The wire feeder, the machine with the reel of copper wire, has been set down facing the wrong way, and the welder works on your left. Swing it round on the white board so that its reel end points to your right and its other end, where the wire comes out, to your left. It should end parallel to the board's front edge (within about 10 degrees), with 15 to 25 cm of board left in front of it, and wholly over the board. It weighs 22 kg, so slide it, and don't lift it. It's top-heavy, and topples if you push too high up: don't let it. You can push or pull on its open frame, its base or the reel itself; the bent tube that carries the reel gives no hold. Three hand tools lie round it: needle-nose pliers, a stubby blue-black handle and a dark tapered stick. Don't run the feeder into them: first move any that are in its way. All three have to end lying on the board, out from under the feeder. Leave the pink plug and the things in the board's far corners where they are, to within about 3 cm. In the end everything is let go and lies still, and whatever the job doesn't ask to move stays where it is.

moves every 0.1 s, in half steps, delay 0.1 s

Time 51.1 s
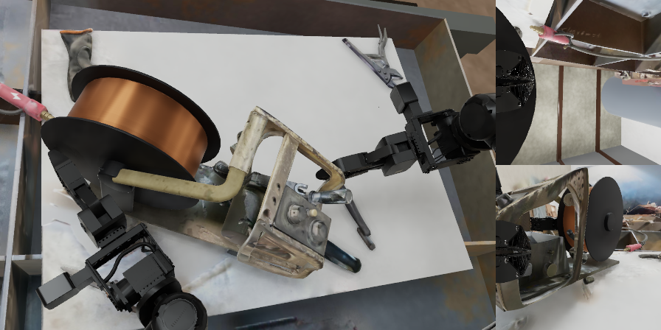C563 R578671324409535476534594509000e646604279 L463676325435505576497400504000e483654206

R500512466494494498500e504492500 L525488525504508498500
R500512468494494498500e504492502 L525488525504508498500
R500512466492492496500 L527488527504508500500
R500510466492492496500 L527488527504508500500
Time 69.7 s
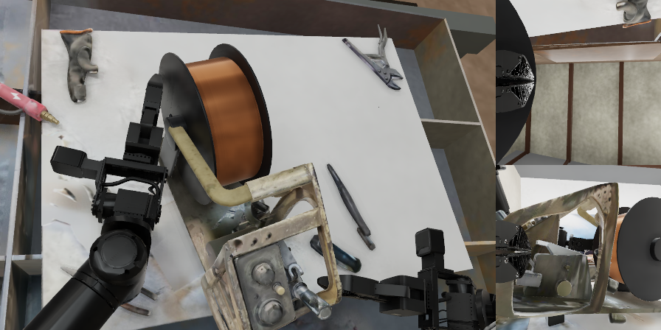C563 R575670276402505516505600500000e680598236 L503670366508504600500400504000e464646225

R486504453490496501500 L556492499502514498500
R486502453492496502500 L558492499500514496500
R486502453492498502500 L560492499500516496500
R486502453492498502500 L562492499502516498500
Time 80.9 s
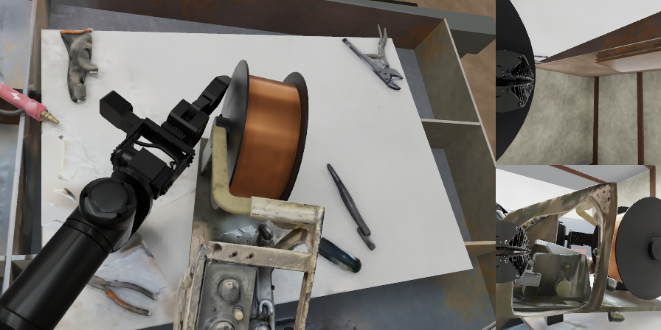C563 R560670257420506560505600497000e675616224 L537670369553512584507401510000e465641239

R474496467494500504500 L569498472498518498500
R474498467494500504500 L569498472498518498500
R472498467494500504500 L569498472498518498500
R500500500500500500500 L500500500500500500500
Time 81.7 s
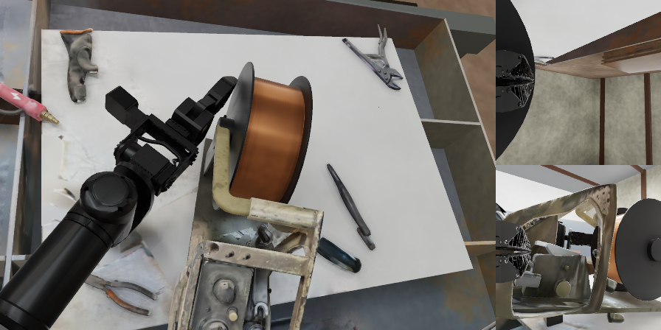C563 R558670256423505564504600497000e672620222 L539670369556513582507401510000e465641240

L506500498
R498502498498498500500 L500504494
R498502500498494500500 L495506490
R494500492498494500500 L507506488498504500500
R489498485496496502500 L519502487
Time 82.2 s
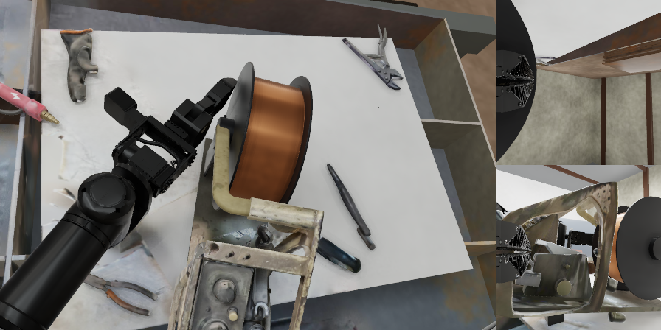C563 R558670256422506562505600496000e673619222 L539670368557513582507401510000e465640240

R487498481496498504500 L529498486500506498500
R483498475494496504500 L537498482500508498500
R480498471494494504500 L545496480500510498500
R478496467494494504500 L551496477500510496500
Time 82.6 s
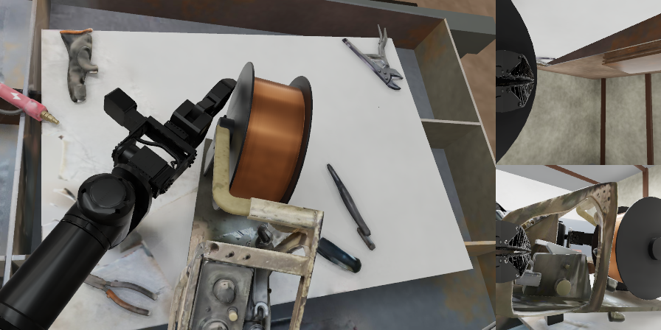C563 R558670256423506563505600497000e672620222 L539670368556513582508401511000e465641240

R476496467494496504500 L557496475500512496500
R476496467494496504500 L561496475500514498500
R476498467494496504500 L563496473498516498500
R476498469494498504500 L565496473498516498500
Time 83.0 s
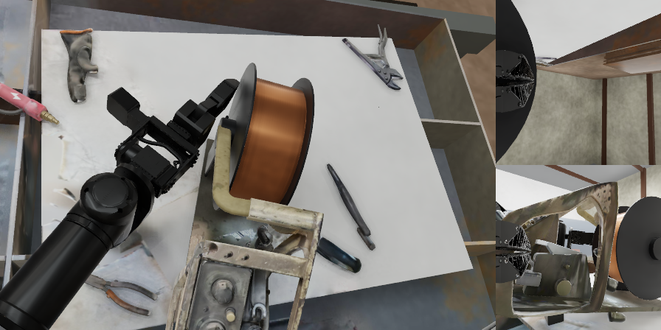C563 R557670255424506565505600496000e671622221 L541670368558514581508401511000e465640241

R474498469494498504500 L563496473498516496500
R474498469494498504500 L563496471498516496500
R476498471494498504500 L563496471500516498500
R476498471494498504500 L563498471500516498500
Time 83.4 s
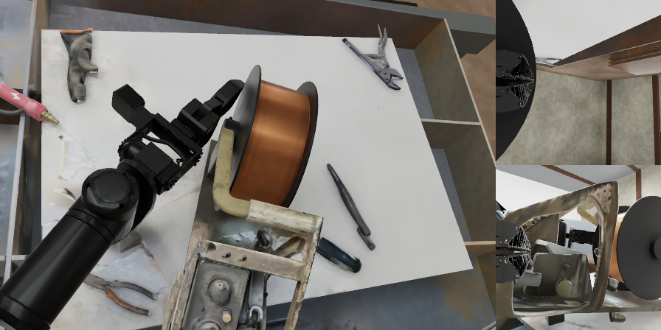C563 R555670254426506567505600496000e669625219 L543670368560514579509401511000e466640242

R476498471494498504500 L563498471498518498500
R477498473496498504500 L562498469498518498500
R477498473496498504500 L562498469498516498500
R477498473496498504500 L562498469498516496500
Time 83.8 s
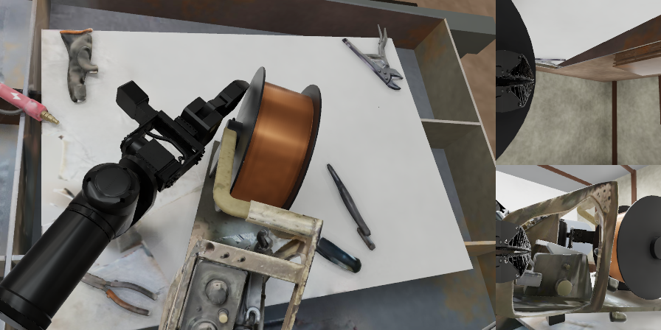C563 R554670253428506569504600495000e667627218 L546670367562515577510401512000e466639244

R477498473496498502500 L562498467498516496500
R477498475494498502500 L562498467498518498500
R477498475494498504500 L562500467498518498500
R477498475496498504500 L562500467498516498500e518506503
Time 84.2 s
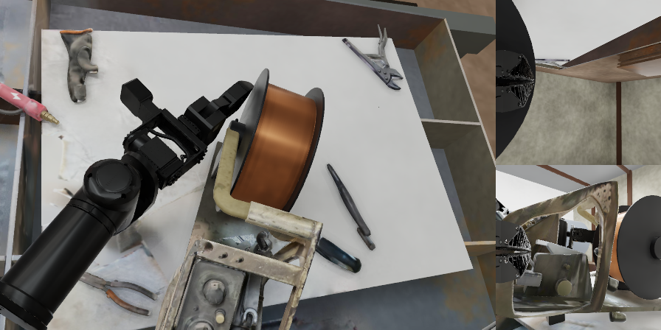C563 R552670252430507571504600495000e665630216 L548670367565516574510401512000e467639245

R475498475 L562500465498516498500e518508503
R475498475496496504500 L562500465498516496500
R477498475496496504500 L560500465498518498500
R477498477496494502500 L558500465498518498500
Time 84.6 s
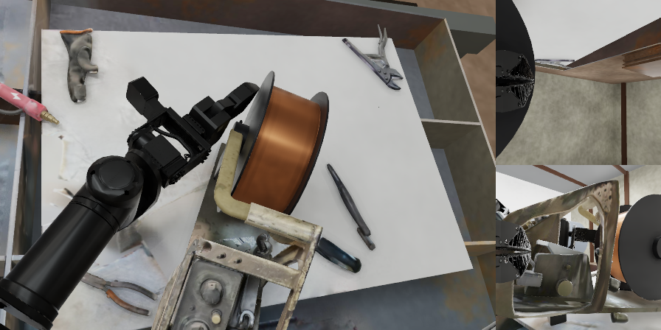C563 R551670251431506572504600495000e663632214 L551670366567517572511401512000e468639246

R475500477496494502500 L558500465498516498500
R475500477496494504500 L558500465498516498500
R475498475496494504500 L560500465498516498500
R475498475496494504500 L560500465498516498500
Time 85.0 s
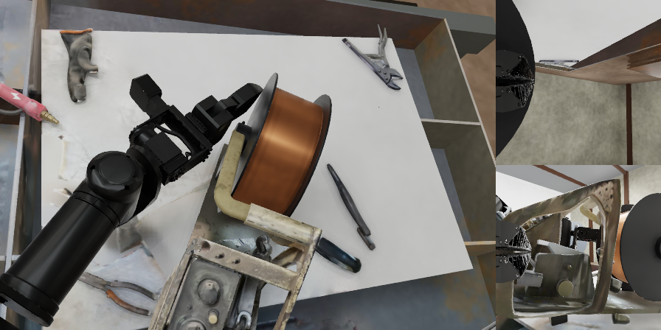C563 R549670251431506572504600495000e661633214 L552670366569517570512401512000e468638247

R475498475496494502500 L560500463498518498500
R475498475496494502500 L560500463498518498500
R475498475496494504500 L560502463498516498500
R475498475496494504500 L560502463498516498500
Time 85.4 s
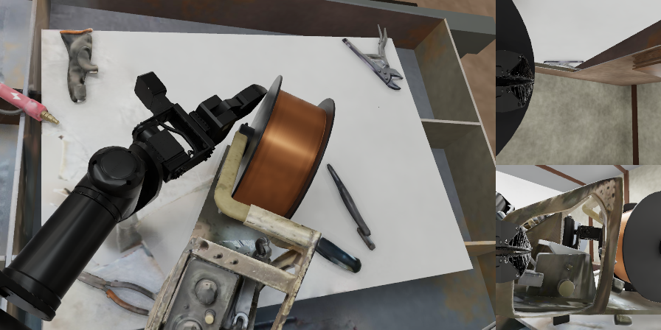C563 R547670250431507572504600495000e660634213 L555670365571518568513402513000e469637249

R475498475496494504500 L558500461498518500500
R475498477498492502500 L558500461498518500500
R475498477498492502500 L558502461498516498500
R475498477496494504500e493504486 L558502461498516498500
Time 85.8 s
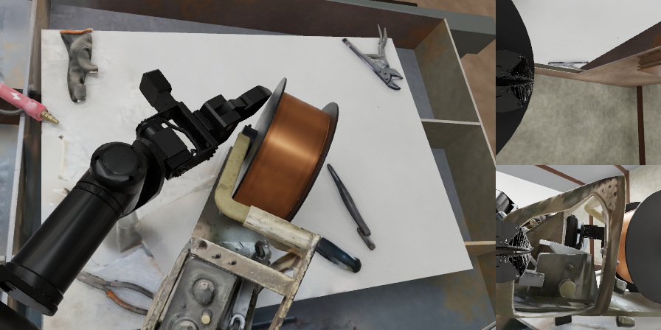C563 R546670249431507572504600495000e659635212 L557670364573519565514402513000e469636250

R475496477496494504500e493504484 L558502461498518498500
R500500500500500500500 L500500500500500500500
L500500500500500500500
L498500498
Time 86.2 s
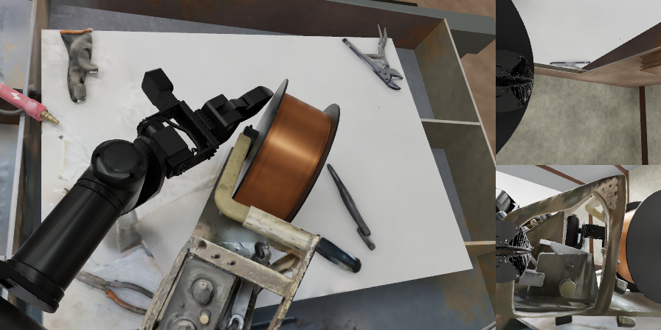C563 R545670249431507572504600495000e659635211 L557670364574519564514402512000e469636251

hold
hold
hold
hold
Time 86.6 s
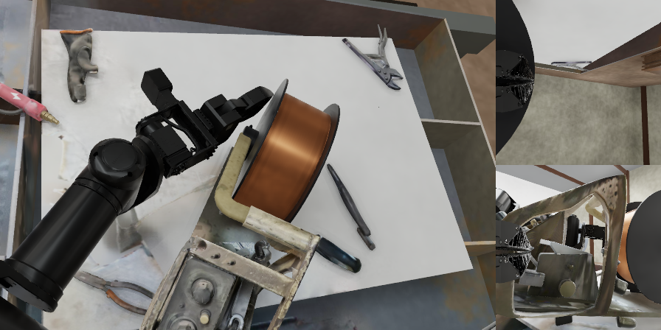C563 R545670249431507572504600495000e659635211 L557670364575519564514402512000e469636250

R502500496 L492500500
R508500494 L488500499
R517498487500494500500 L474500497
R527498485500492500500 L460500496
R541498484502490498500 L441500489
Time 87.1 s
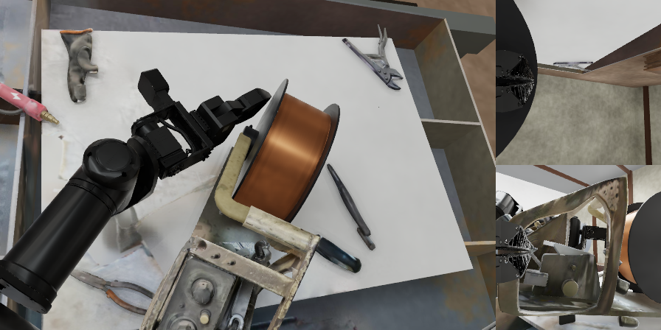C563 R548670246428506569503600495000e663631213 L554670362576519563515402512000e465635248

R549496485502490498500 L433498481
R548500503502480498500 L422498466500492502500
R541500520502470498500 L419498454500488502500
R539496550506466498500 L425500440500488502500e445508413
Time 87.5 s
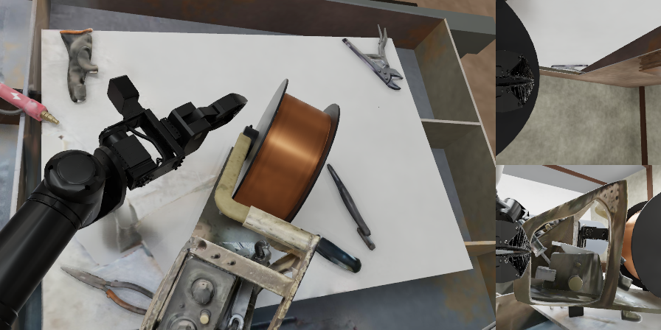C563 R556670243417507556504600494000e673618219 L540669355573519565514402513000e456635239

R531494562506464498500 L428502432500490502500e449504409
R530492575508464498500 L430502420502490498500
R528492573508462500500 L429502412504488498500
R526496573510462497500 L435506403504488498500
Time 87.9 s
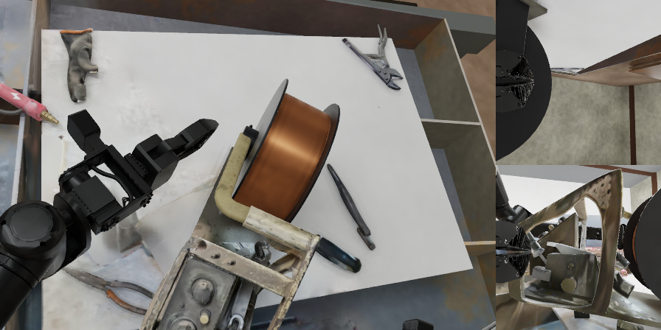C563 R560669251404506527504600494000e680603229 L527669338569517570512402512000e445633220

R524498575510464497500 L441506401504490498500
R520496571508462500500 L441510401504492498500
R518498569508462500500 L441508401504490498500e465450410
R512496567510464499500 L443510399502490498500e469444413
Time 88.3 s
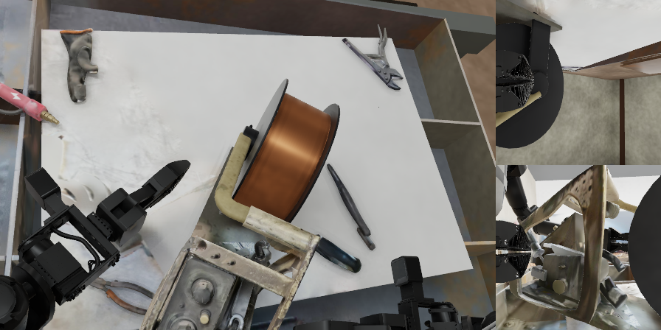C563 R564669260400505497506600496000e678601239 L516670318565512575509401509000e435624202

R507498564508462500500 L447508397504490498500
R503496562508462500500e454542571 L447508399
R501496562508462500500e444540575 L450510394500500500500
R489496555506472502500 L453508396500504500500
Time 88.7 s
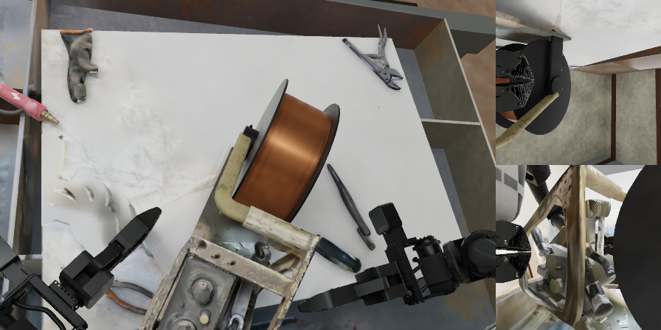C563 R566668268406506466506600499000e670607251 L506670297562508578505400506000e429610191

R476498545506482502500 L454512394500504502500
R471500524504492502500 L456510394500504502500e482428493
R465500512 L460512392500506500500e495446474
R470502506 L456510394
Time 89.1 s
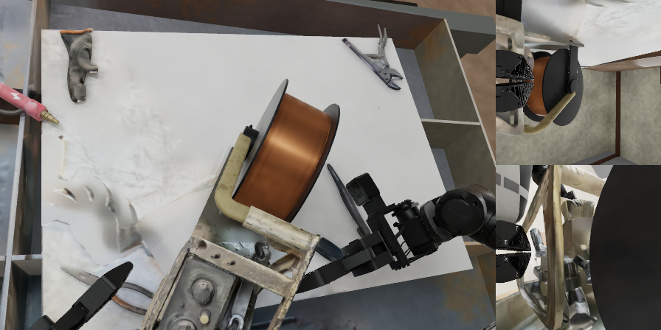C563 R560668272409506458506600501000e663612260 L498670274566506575504400504000e424595187

R474500505 L453512396500502502500
R480500507 L464508394500504502500
R486500507 L476508395502504502500
R492500508 L509506409500498500500e531494432
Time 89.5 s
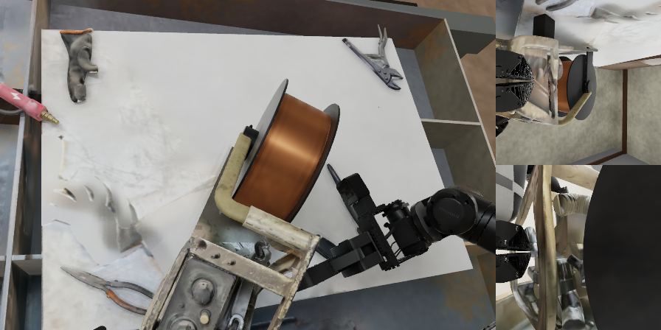C563 R557668272409505458506600501000e661613261 L493671252568504573503400503000e427589177

R494498508 L538508422498492502500e538502426
R494498508 L563500443500490500500
R496498508 L574500458502492500500
R496498508 L580498466502492500500
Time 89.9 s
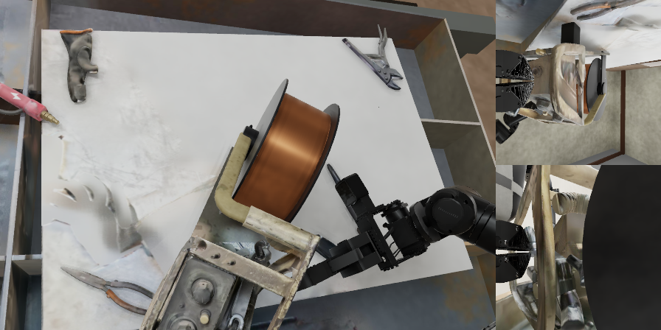C563 R557669272409506458506600501000e661613261 L504673238565505575504400504000e435590164

R496498508 L580498468500490500500e559522433
R496498508 L580498468500490498500e567522432
R496498508 L579498470502490500500
R498500506 L579500470502490500500
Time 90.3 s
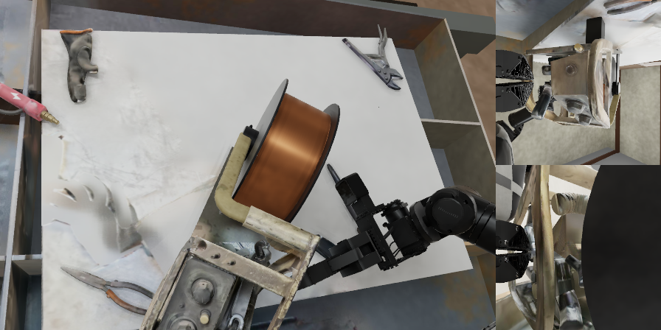C563 R556668272409506459505600502000e661613261 L522672230562505579504400504000e447594152

R498500504 L579500470500490500500
L579502480500490500500
L579502488500488500500
L559502521500482502500e590518461
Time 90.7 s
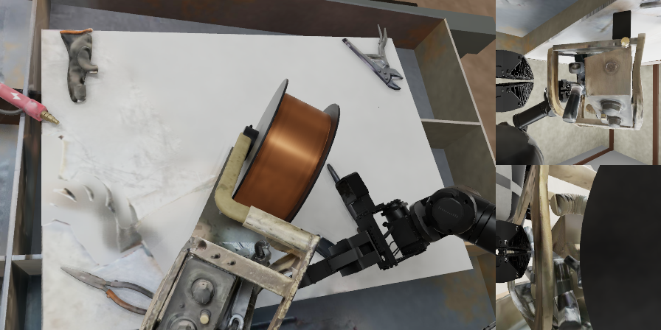C563 R556668272409506459505600502000e661613261 L539672225557504582503400503000e461598143

L541500548500478500500e587520469
L525500565502480500500
L521500565500484502500
L517500559500490502500
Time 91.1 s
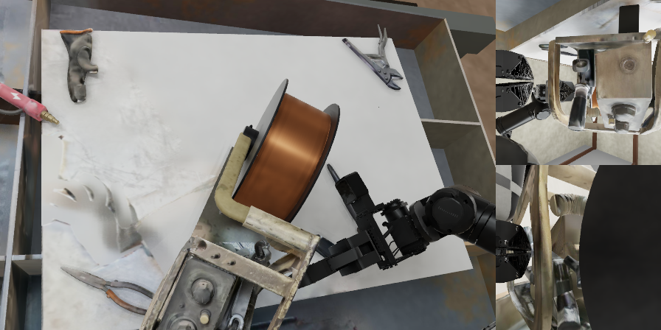C563 R556668272409505459505600502000e661613261 L547673235546506589502400505000e475603139

L517498553
L514502545
L512500539
L505500528
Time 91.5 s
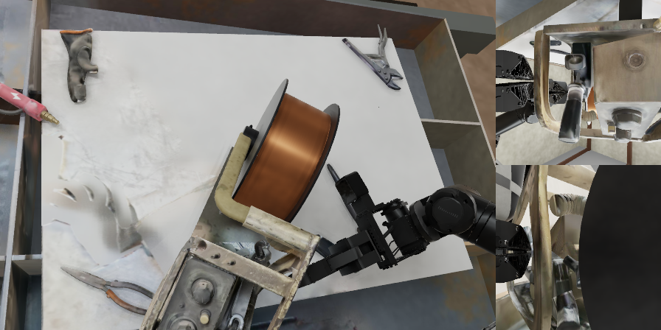C563 R556668273409506459505600502000e661613261 L551673244544506589502400505000e480608139

L501500518
L498502508
L496502504
L496502502e492506504
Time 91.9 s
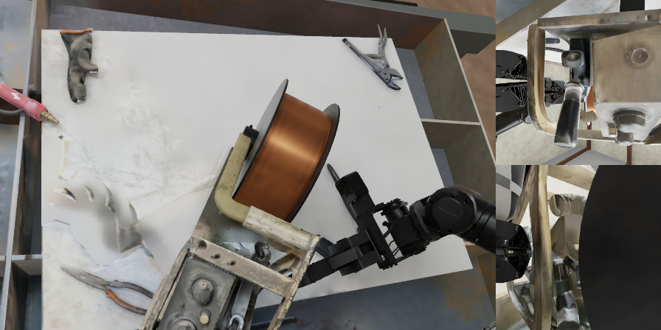C563 R556668273409506459505600502000e661613261 L552672246544505590502400505000e481609140

L494502502
L494504502
L494504502
L494504502
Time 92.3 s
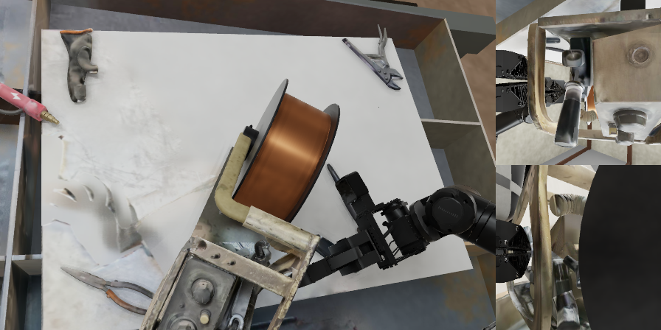C563 R556668273409506459505600502000e661613261 L552672246544505589501400505000e480610140

L494504502
L494504502
L494504502
L494502502
L496502502
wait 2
R498500506 L498500502
R495500512502500498500 L498500504502498502500
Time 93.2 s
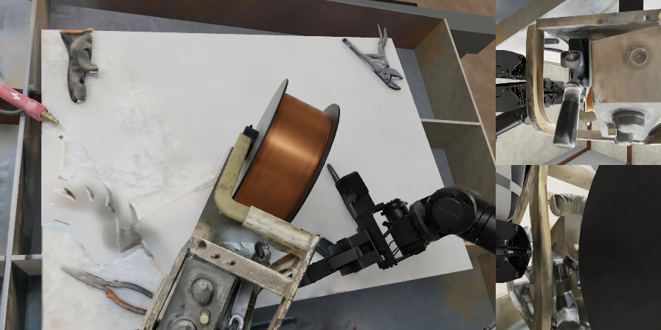C563 R556669273409506459505600502000e661613261 L552673246544505590502400505000e480610140

R495496512 L492498506
R497494510 L489498511502496502500
R495492514502502504500 L485496513
R493490518504502504500 L479496517504496502500e488508507
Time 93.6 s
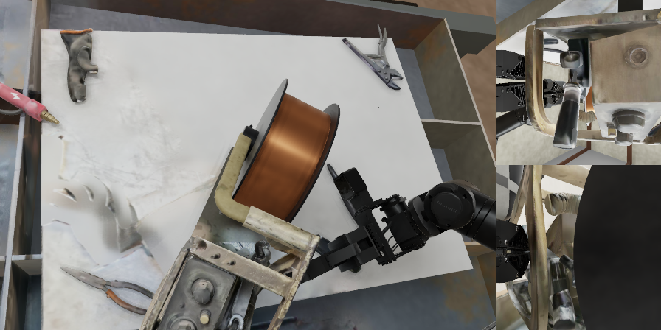C563 R556669274410507458507600503000e660613262 L552673246544505590503400504000e480610141

R491490520504504504500 L473496519504496504500e482508509
R487488523504506504500 L467496522504494504500
R483488527504508504500 L461494526504494504500
R481488527504510504500 L459494526504496504500
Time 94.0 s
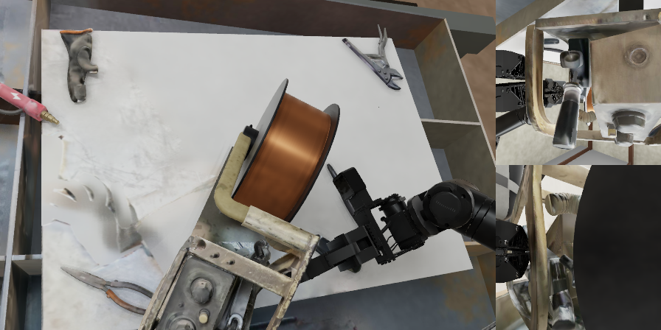C563 R555669274409507458507600502000e660613262 L551673246545505589502400504000e477611142

R479488529504510504500 L457496526504498504500
R481486529504510504500 L457496526506500504500
R479486529504512504500 L459496526506500504500
R479486529504512504500 L457494528504500504500
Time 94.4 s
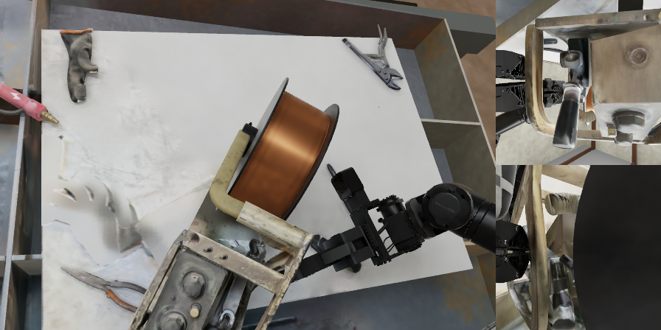C563 R552669275408507462507600502000e660614262 L546673248548504588503400504000e472611143

R481486529504510504500 L459494526504500504500
R481486529504510504500 L459494526504500504500
R481488529504512504500 L459494528504500504500
R482488531504512506500 L459494528504500504500
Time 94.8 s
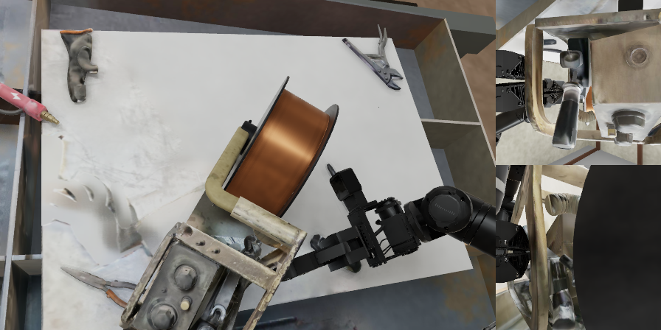C563 R550669276406507466507600502000e660615261 L543673249551505586503400504000e467611145

R482486531504512504500 L461494528506500504500
R482488531504512504500 L461494528506500504500
R482486531504512504500 L461494528504500504500
R484486531504510504500 L461494528504500504500
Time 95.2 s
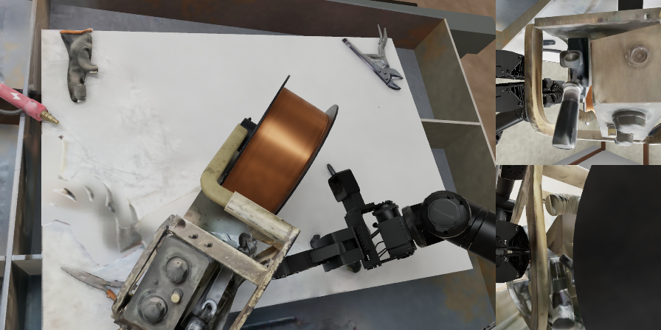C563 R547669277405507470507600502000e660615260 L539673251554505584503400504000e461610148

R484486531504510504500 L461494528504500504500
R484488533504512504500 L461496528504500504500
R482488533504512504500 L461496528506500504500
R484488533504512502500 L461494528506502504500
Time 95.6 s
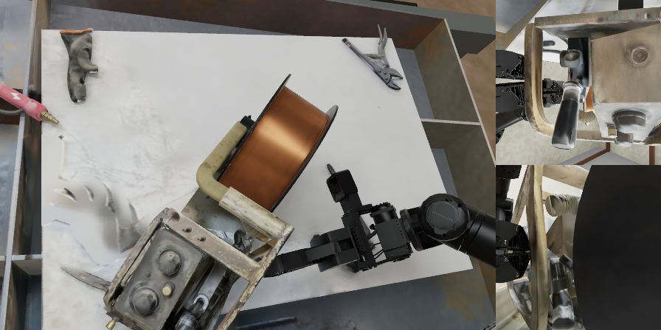C563 R545669279404507473507600502000e660616260 L536673252558505582503400503000e456610151

R484488533504512502500 L462496530504502504500
R484486533504512504500 L464496530504500504500e483500513
R486486535504512504500 L464494530504500504500e487500511
R486488535504512504500 L464494530504500504500
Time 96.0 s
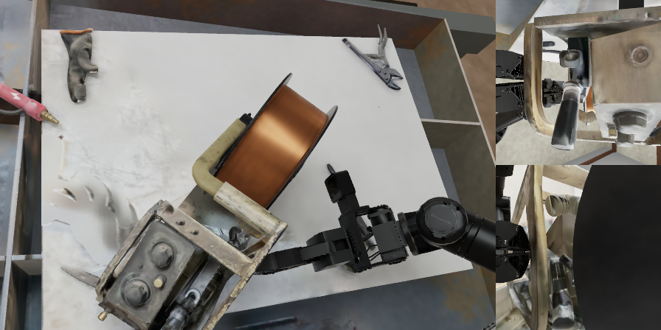C563 R542669280403507477507600501000e660617259 L532673254561505579503400504000e452609154

R486488535504512502500 L462494530506500504500
R486488535504512502500 L462496530506500504500
R486488537504512504500 L464496530504500504500
R486488537504512504500 L464496530504500504500
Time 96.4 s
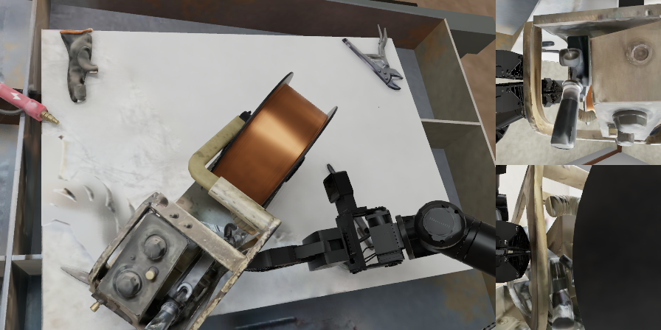C563 R540668281402507481507600501000e660618258 L529672256564505577503400503000e448609156

R486490537504512502500 L464496532506500504500
R486490537504514502500 L464496532506500504500
R486490539504514502500e499510490 L464496532504502504500
R488488539504512502500 L464496530
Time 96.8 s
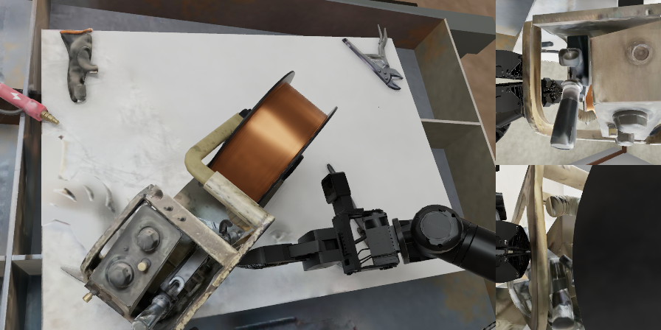C563 R537669283401507485507600501000e660619257 L525672258567504574503400503000e444608160

R490488539504512502500 L464496530504500504500
R490490539504512502500 L466496530504500504500
R488490541504514502500 L464496532506502504500
R488490541504514502500 L464496534506502504500
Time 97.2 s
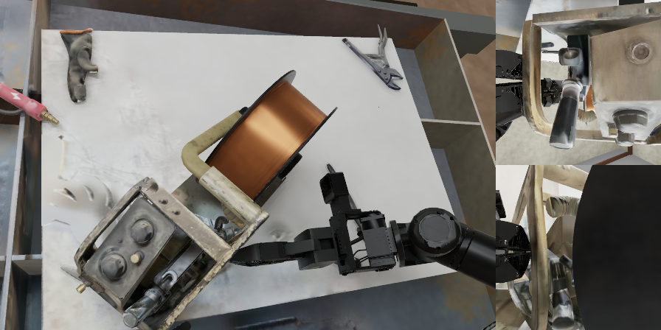C563 R535668284401507488507600501000e660620256 L522672260570504571503400503000e440607164

R490490541504514502500 L464498534504500504500
R490490541504512502500 L466496534504500504500
R490490541504512502500 L466496534504500504500
R490490543504514502500 L464496534506500504500
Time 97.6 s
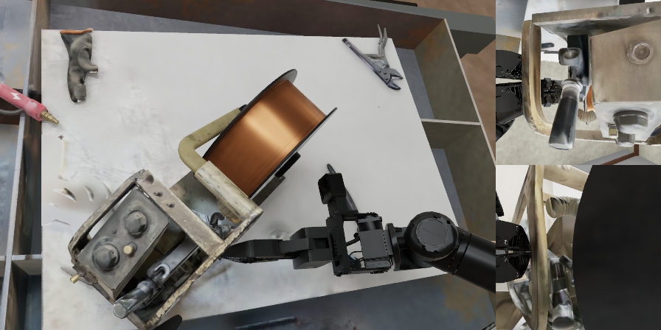C563 R533668286401507492507600501000e659621255 L519672262573505568504400503000e437607168

R492490542504514502500 L466496534506500504500
R492490542504514502500 L466494536504500504500
R492490544504514500500 L466494536504500504500
R492490544504514500500 L466494536506502504500
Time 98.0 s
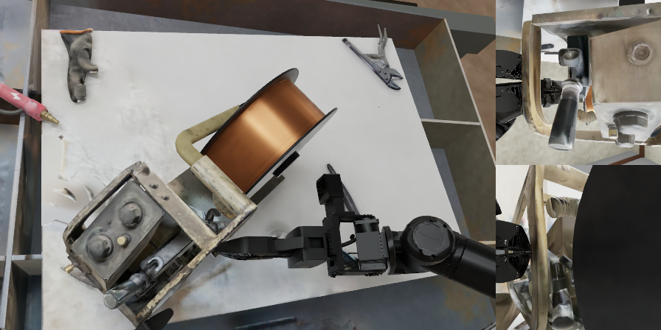C563 R531668288400507497507600500000e659622255 L515672264575505566504400503000e434606172

R492490544504512502500 L468494536506502504500
R494490544504514502500 L468494538506500504500e493504516
R494492546504514502500 L468492538506500502500e495504516
R494490544504514502500 L468490540506500502500
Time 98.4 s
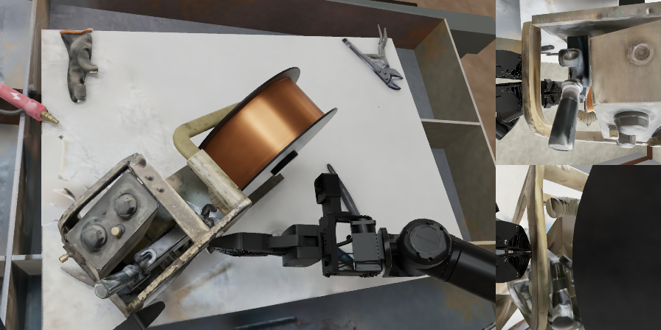C563 R529668289400506500506600500000e658623254 L512673267578505562504400502000e432606176

R496490544504512500500 L470490538506500504500
R498492542504512500500 L474490535506498504500
R502494530504510502500 L483492523504498502500
R501494522502506502500 L491494515
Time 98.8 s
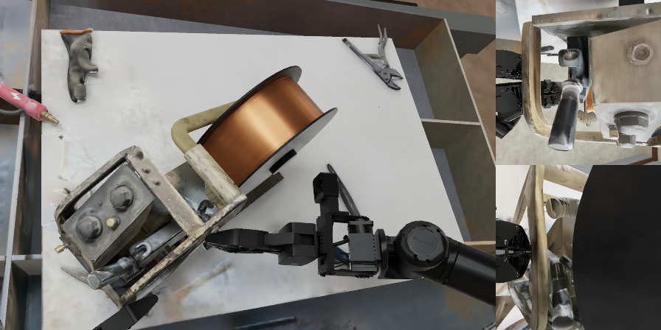C563 R527668291400506503506600500000e658624254 L510673269580505560505400502000e431606178

R503496518 L495494510502498500500
R503496518 L495494510
R503498514 L496494506
R503498510500504500500 L500496502
R502498506 L502498500500500500500
